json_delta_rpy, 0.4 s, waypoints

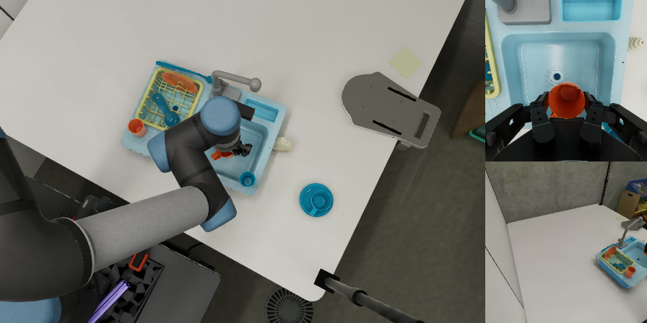R 499 -172 137, 0 0 -100, 7 -100 0, 52. Camera 308 -313 1191, 16 8 -98, 45 -90 0

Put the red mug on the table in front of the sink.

{"arm": {"position": {"x": -112.4, "y": -10.5, "z": 8.0}, "grip": 0.14}}
